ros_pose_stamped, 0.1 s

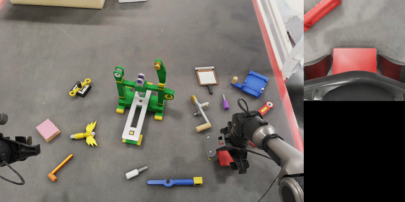R 335 -280 20, 1 -14 -99, -99 -11 0, 85. L 278 310 231, 65 3 -76, -4 100 1, 47. Camera 22 -23 795, 56 0 -83, 1 -100 0
right_pose: {position: {x: 0.3354, y: -0.2797, z: 0.0195}, orientation: {x: 0.743, y: -0.665, z: 0.051, w: 0.046}}
right_gripper: {position: 0.0854}
left_pose: {position: {x: 0.2783, y: 0.3095, z: 0.2311}, orientation: {x: -0.016, y: 0.937, z: 0.009, w: 0.348}}
left_gripper: {position: 0.0467}

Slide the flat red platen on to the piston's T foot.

right_pose: {position: {x: 0.3353, y: -0.2799, z: 0.0194}, orientation: {x: 0.743, y: -0.665, z: 0.051, w: 0.046}}
right_gripper: {position: 0.0450}
left_pose: {position: {x: 0.2783, y: 0.3095, z: 0.2312}, orientation: {x: -0.016, y: 0.937, z: 0.010, w: 0.349}}
